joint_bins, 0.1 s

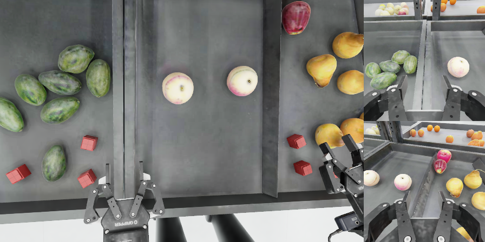R joints -7 -12 70 88 20 -10 -7, 401 -187 203, 81 36 -46, 40 -91 -1, 56. L joints 30 1 -68 -105 -16 7 -26, 306 271 204, 86 16 -48, 16 -99 -4, 58. Camera 436 250 667, -6 -17 -98, 13 -98 16

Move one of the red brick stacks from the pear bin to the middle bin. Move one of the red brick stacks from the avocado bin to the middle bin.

130 127 127 128 128 116 129 163 130 124 124 126 122 137 123 167
